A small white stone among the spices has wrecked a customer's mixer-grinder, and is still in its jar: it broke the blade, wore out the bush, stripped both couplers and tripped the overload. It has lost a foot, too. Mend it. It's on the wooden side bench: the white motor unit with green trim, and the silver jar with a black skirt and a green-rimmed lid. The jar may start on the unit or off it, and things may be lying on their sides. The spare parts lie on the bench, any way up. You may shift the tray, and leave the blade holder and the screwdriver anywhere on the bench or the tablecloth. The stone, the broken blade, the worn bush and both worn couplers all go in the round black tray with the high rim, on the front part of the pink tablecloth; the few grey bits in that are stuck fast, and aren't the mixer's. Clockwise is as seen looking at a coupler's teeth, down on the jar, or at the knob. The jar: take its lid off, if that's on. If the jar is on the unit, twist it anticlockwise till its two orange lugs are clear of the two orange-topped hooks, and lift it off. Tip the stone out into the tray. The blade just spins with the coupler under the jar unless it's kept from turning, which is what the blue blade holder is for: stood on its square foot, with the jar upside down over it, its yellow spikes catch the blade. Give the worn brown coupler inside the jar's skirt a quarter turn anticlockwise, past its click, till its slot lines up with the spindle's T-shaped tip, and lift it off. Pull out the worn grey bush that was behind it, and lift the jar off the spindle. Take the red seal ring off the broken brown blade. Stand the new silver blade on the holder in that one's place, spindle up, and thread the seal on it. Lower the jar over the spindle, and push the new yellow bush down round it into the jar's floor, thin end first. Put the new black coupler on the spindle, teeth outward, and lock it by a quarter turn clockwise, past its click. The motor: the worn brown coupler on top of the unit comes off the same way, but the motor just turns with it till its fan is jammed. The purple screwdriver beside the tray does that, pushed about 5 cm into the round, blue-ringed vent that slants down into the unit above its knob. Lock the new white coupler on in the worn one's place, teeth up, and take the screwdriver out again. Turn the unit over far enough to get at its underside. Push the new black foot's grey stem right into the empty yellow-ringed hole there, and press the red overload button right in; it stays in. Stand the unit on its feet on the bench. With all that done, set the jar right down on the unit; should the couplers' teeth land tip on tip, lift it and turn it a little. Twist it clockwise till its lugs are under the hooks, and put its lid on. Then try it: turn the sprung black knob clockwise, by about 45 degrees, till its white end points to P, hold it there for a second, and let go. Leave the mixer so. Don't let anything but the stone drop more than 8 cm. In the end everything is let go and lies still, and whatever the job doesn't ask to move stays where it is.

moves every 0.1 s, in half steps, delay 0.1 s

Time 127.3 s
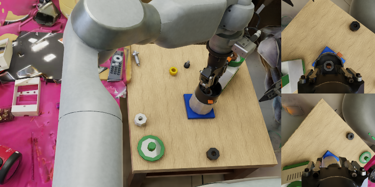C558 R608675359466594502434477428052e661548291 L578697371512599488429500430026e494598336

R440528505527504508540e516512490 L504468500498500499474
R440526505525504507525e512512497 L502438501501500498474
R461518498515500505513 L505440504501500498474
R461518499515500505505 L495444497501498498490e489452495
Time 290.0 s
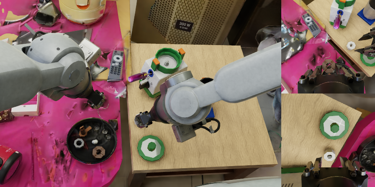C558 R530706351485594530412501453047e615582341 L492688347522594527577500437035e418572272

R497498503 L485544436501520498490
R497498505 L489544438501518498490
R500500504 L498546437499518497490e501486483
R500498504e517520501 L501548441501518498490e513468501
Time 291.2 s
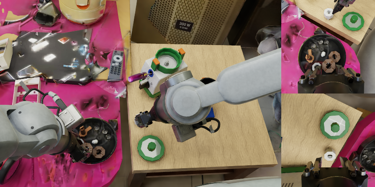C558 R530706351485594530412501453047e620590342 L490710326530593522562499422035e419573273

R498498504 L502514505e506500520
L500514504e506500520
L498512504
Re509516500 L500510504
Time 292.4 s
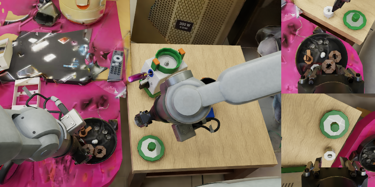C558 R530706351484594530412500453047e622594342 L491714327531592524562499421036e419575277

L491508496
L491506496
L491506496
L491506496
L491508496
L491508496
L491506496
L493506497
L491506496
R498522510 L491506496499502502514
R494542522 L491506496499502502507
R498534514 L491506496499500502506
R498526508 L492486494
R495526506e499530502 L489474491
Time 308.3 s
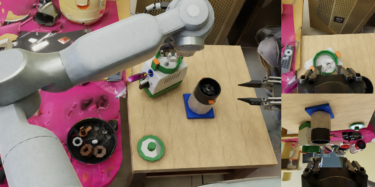C558 R591673360408535519480500402045e689601273 L547676390506591540600493500035e458625324

L491524511497496512490e514448517
L489530504497498505490e499460506
L490530502497498505490
L493526501
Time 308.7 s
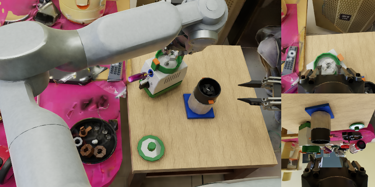C558 R591673360408535519480500402045e689601273 L546680391501592538600498503035e462615328

L498522499e502468505
L496522498498500504490e502460505
L488516501499500506490
L494518499
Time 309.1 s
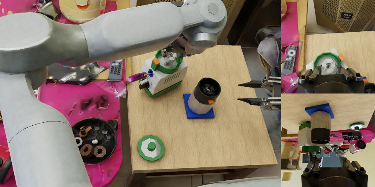C558 R591673360408535519480500402045e689601273 L546683392500592538600499503035e463611329

L496518498
L496516498e503476503
L495512497e503474503
L491504500
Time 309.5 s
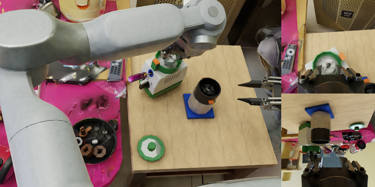C558 R591673360408535519480500402045e689601273 L547684392500593538600499503035e463609329

L494506499
L495508497
L495508497
L495508497
L495506497
L495506497
L496504498
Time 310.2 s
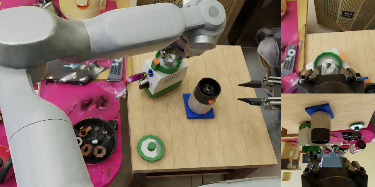C558 R591673360408535519480500402045e689601273 L546685392500593538600499503035e463608329

L496504498
L496504498
L498504499
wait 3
L498502499
L499502497
L499506497
L499510497e504488502
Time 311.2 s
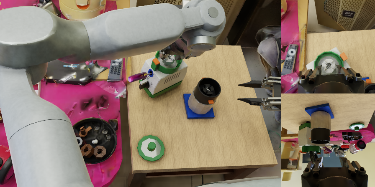C558 R591673360408535519480500402045e689601273 L546685392499593538600500503035e463607329

L499512497e505486503
L498510499
L501512498
L501514498
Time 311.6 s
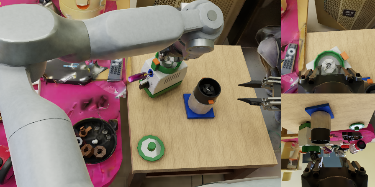C558 R591673360408535519480500402045e689601273 L546688392499593538600499503035e463606329

L499514497
L499514497
L499516497
L499516497
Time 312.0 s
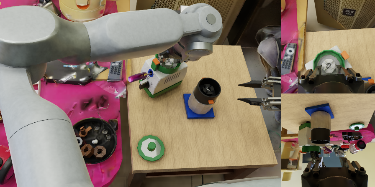C558 R591673360408535519480500402045e689601273 L546690392500592538600499503035e463607329

L499510497
L499508497
L499508497
L499508497
L497506497
L497506497
L499508497e505494503
L500508496e505494503
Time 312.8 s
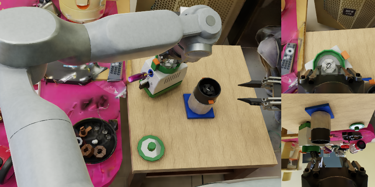C558 R591673360408535519480500402045e689601273 L546690392500592538600499503035e463607329

L497506497
L497506497
L498508495
L500508496
L500506496
L499504497499508502490
L501502498499514502490
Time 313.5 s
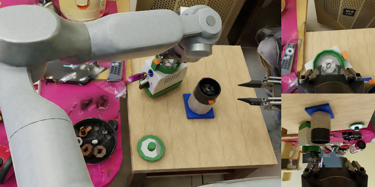C558 R591673360408535519480500402045e689601273 L546690392500592538600500501035e463606329

L501502498499520502490
L501504498500522500490
L501504498500530500490
L499504497498538499490
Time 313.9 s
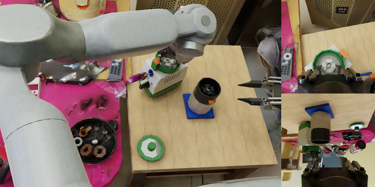C558 R591673360408535519480500402045e689601273 L546690392506592538599500484035e460605328

L499504497498540499490
L499504497500540500490
L497502497499540502490e492434494
L497502497499538502490e512376497
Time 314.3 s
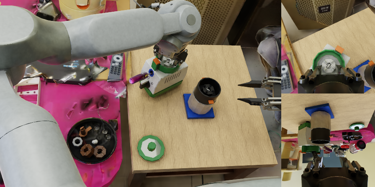C558 R591673360408535519480500402045e689601273 L547690392519592533588499452035e457597325

L493504497501540503490
L492504498501540503490
L493504497498540504490e533422495
L492502498498540504490e528444497
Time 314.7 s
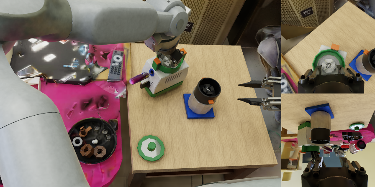C558 R591673360408535519480500402045e689601273 L547690392527592528572500431035e459582325

L492502498499538502490
L492504498499538502490
L494504499499538502490e528474502
L493502501499538502490e538466504
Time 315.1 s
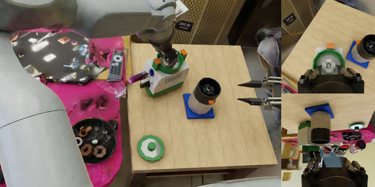C558 R591673360408535519480500402045e689601273 L547690392534592519549500413035e463576325

L491502500498540504490
L493502501499538502490
L492504503501538503490
L493504501501538503490
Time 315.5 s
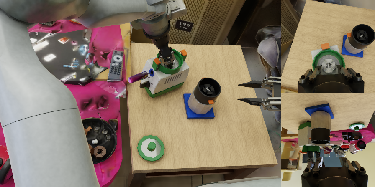C558 R591673360408535519480500402045e689601273 L547690391537592508521500402035e470573326

L495504502499538502490
L494504504499538502490
L494504504499538502490e509534515
L493504501499538502490e504540515
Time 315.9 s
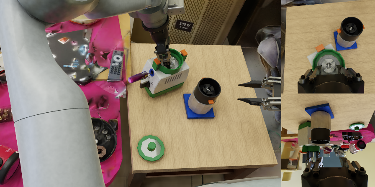C558 R591673360408535519480500402045e689601273 L547690391537593497491500400035e475575328

L497504503500538500490
L495504502500540500490
L494504504501538503490
L493504506501538503490e517544515
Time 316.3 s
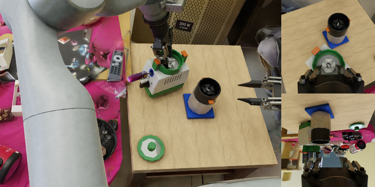C558 R591673360408535519480500402045e689601273 L548690390535593484459500409035e478582331

L494504508501522503490e505536509
L496502509
L495504506
L496504505
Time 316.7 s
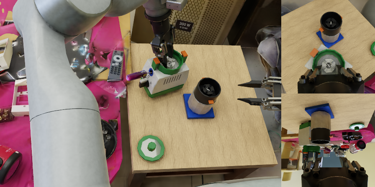C558 R591673360408535519480500402045e689601273 L547690391533592482454500411035e480586332

L497504503
L497504503
L497504503
L497504503
L497504503
L497504503
L497504503
L497504503
L497504503
R500500500500500500540 L497504503502500501514
R500500500500500500540 L497504503502500501509
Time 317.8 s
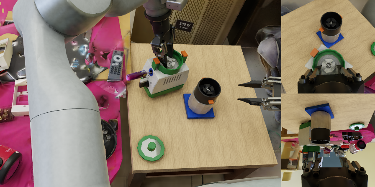C558 R591673360408535519480500402056e689601273 L547690391533593482454500411035e480586332

R500500500500500500540 L497504503502500501507
R500500500500500500521 L494504499
R500500500500500500510 L494504499
L494504499
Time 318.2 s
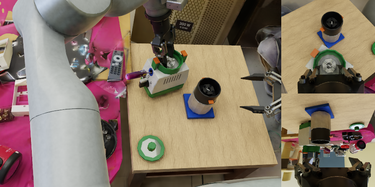C558 R591673360408535519480500402096e689601273 L548690391534593483454500411040e480586332

L494504499
L494504499
L494504499
L488486503
L482470505
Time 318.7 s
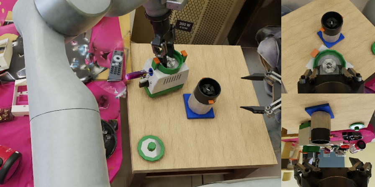C558 R591673360408535519480500402096e689601273 L547690391533593482453500411040e479585332

L482462510
L494474508
L497480507e486504498
L496478505e486506498
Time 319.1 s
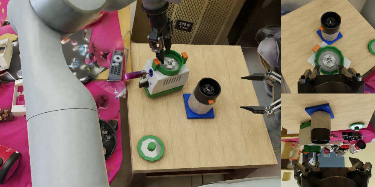C558 R591673360408535519480500402096e689601273 L544685392532593483453499412042e478583332

L499476506
L502480505
L503480503
L503480503
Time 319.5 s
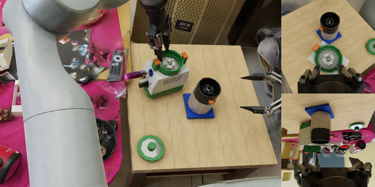C558 R591673360408535519480500402096e689601273 L542682393532593483454499411042e476583331

L503480503
L503482503
L503484503
L505486504
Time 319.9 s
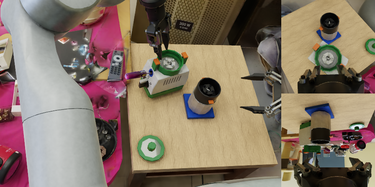C558 R591673360408535519480500402096e689601273 L542680393532593482454499411042e476583331

L507490503
L508490502
L508492502
L508492502
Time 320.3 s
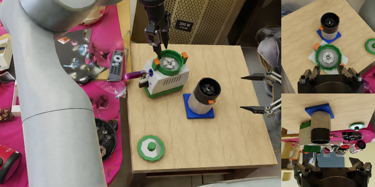C558 R591673360408535519480501402096e689601273 L541680394532593483454499411042e476582331

L509492500
L508492502
L508492502
L509492500
L509492500
L509492500
L509492500
L509492500
L506496501
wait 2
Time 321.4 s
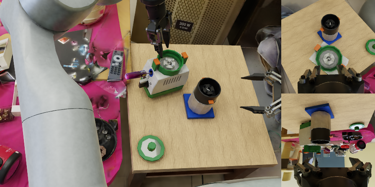C558 R591673360408535519480501402096e689601273 L542679393533593483454500411042e476582331

hold
R502500501e499498502
R510502502e500498500
R522504506498502499500e501500494
R535506510499506497500e502502486
R547508513501510498500e504504478
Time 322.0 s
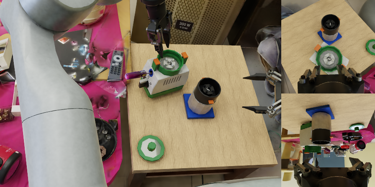C558 R594673361409535521478501402096e690601271 L542679394533593483454500411042e476582331

R555514510500510500500e505508476
R562518509498510499500e504512473
R566518510498512499500e504516471
R564518510499512502500e503520470
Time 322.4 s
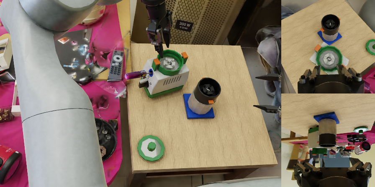C558 R606675363410535527472501404096e690604267 L543679394533593483454500411042e476582331

R563520507500512504500e502526472
R557522506500510504500e501534474
R549536498496510505500e500546476
R537550491492508507500e497552483
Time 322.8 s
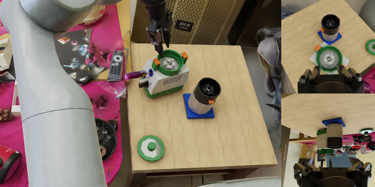C558 R617679364411532533465500406096e690611262 L543679394533593483454500411042e476582331

R525548494496504509500e494554493
R512546499498502510500e492556503
R497550497495498511500e491558511
R481548498495494511500e488556521
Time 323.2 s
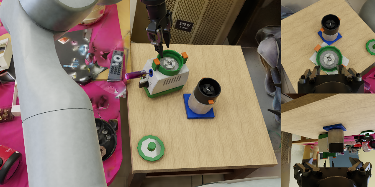C558 R618686364409525532466497406096e689621263 L543679394533593483454500411042e476582331

R471546502496492509500e486554531
R459544503497488507500e483550541
R451538506497486505500e482544549
R445536505497482505500e480536557
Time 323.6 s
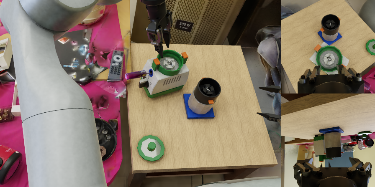C558 R611692366406521526473494404096e686629270 L543679394533593483454500411042e476582331

R443532504498480504500e477530564
R445528510498480499500e476520566
R449522510500478496500e478510567
R454518510501478494500e475502568
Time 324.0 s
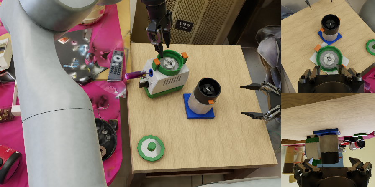C558 R600696368403521511487495401096e682634282 L543679394533593483454500411042e476582331

R460516510502478492500e476496566
R467512509502480490500e478490562
R474508512503482488500e478484556
R484508510503482488500e480480553
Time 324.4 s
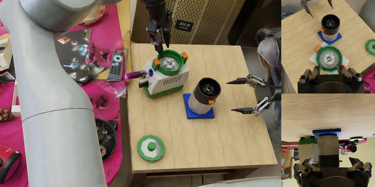C558 R592697370404527498501498400096e677632294 L543679394533593483454500411042e476582331

R491504511502484490500e481480546
R495504511502488490500e485480537
R498502510503492493500e489482528
R499502506503494495500e492486518
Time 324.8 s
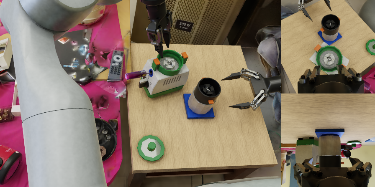C558 R591696373406533490510500401096e674629302 L543679394533593483454500411042e476582331

R501504503500496496500e495492511
Re498496504
hold
hold
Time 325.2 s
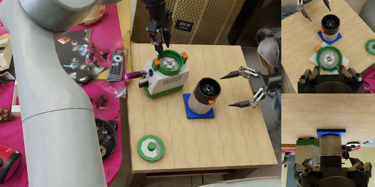C558 R590697373407534489512500401096e673627304 L543679394533593483454500411042e476582331

hold
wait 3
R473510496 L488476492503484503494
R443520494500498500500 L477452483505470509494
R450514488 L480462482504480506495
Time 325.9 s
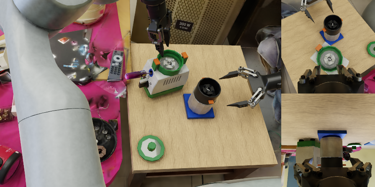C558 R586699373407535489512501401096e673628305 L541674394533594489465501406038e472578328

R457512489 L478480472504482506500
R457516493 L467482467505470509500
R444520487 L459476466507466510500
R443520485 L462490458507466508500e434476456
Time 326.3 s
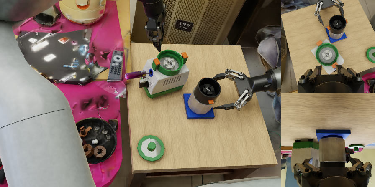C558 R577702372407535488513500401096e671630307 L536668390529596500484505401037e462569321

R467512489 L458504457507466508500e432486456
R486502491 L464504455507468503500
R498500499 L470506455508468502500
L466514458508466502500e464470455
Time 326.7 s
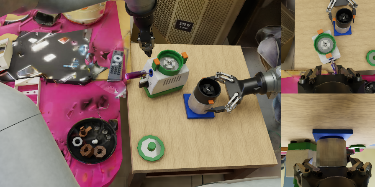C558 R573703371407534488513500401096e670631308 L526669384524596514512511401037e451565312

Re501512494 L473524459508468502500e492446459
Re502512492 L463532465509472504500
R499496502 L469532468505480504500
R499496502 L479528475502484501500e501482487
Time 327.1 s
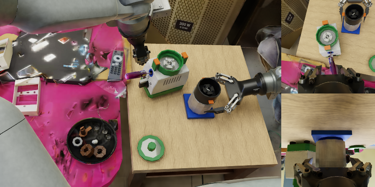C558 R573703371407534488513500401096e670632307 L522673378520595525532518407037e447560306

L485526484502488501500
L484526486502490501500
L488522488502492501500e513482495
L490520489500494500500e524470496
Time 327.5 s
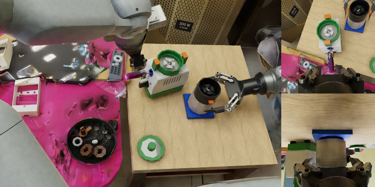C558 R573703371407534488513500401096e670632307 L520677377519594529540519410037e447558305

L489514491502494501500
L486514491502494501500
L492514490500494500500e523474497
L491516491500494500500e536466499
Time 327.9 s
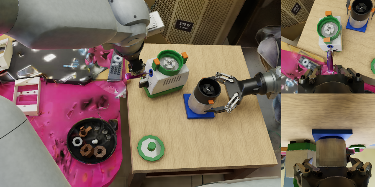C558 R573703371407534488513500401096e670632307 L519679376518593530544520412037e450555304

L487510494
L490508493
Re500510496 L495504496e512490499
Re500510496 L495504497e512490499
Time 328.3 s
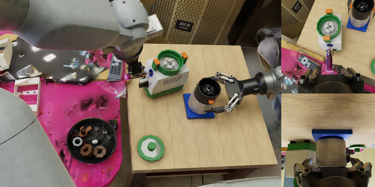C558 R573704370407535488513500401096e670633307 L519680376517593531544521413037e454551304

R499496502 L493504497
L495504497
L495502497
L495502497
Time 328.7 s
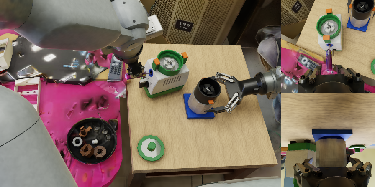C558 R573703371407534488513500401096e670633306 L518680375517593531544521413037e455550304

L495502497
L495502497
L495502497
L497502497
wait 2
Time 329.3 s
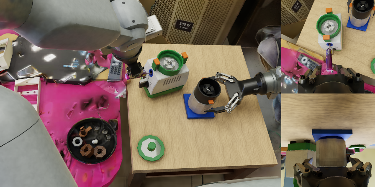C558 R573703371407534488513500401096e670633306 L518680375517594531544521413037e455550304

hold
hold
R500500500500500500460 L507504503491502505500
R500500500500500500460 L516508508480504510500
R500500500500500500460 L518516519488502508500e574488534
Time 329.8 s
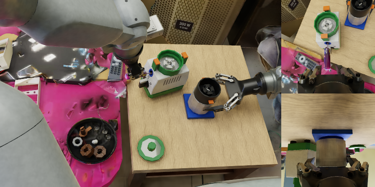C558 R573703371407534488513500401075e670633306 L520682375514597522542515410037e461550307

R500500500500500500460 L514524526e559492525
R500476500500500500460 L498534514
R500456500500500500460 L498532510
R501448503 L503524508
